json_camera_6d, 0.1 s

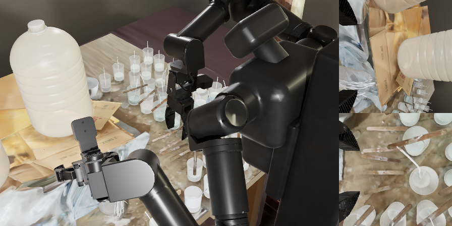R 30 69 1520, -6 80 59, 62 49 -61, 70. L -228 132 1121, -33 -2 94, 92 -24 31, 105. Camera 1114, 0 -79 -62
{"right": {"position": [0.030, 0.069, 1.520], "rotation": [0.784, -0.330, 0.527, 0.619, 0.494, -0.611], "gripper": 0.070}, "left": {"position": [-0.228, 0.132, 1.121], "rotation": [-0.227, -0.969, -0.094, 0.917, -0.245, 0.315], "gripper": 0.105}}

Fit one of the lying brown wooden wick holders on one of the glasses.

{"right": {"position": [0.030, 0.112, 1.547], "rotation": [0.784, -0.322, 0.531, 0.618, 0.485, -0.619], "gripper": 0.030}, "left": {"position": [-0.228, 0.132, 1.121], "rotation": [-0.227, -0.969, -0.094, 0.917, -0.245, 0.315], "gripper": 0.105}}
